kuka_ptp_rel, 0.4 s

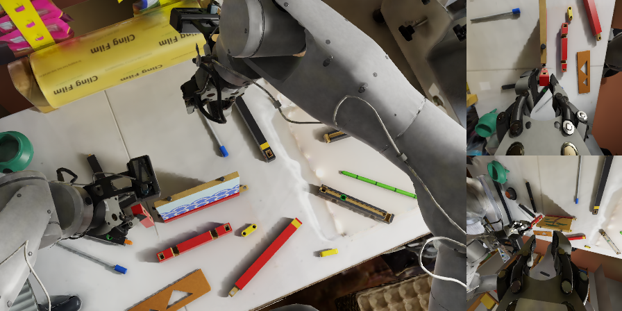R joints 52 -75 -36 -55 67 37 79, 519 -73 308, 12 38 -92, -9 -91 -40, 31. L joints 128 59 -130 -92 -7 -49 -22, 438 91 155, 0 -50 -87, -100 4 -2, 19. Camera 200 2 1063, 28 -12 -95, -39 -92 0

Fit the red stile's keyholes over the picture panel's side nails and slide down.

R: GRIP(32.4)
L: PTP_REL {A1 1.76, A2 -0.49, A3 -1.55, A4 1.15, A5 -0.60, A6 -1.04, A7 -1.54}
L: GRIP(3.5)
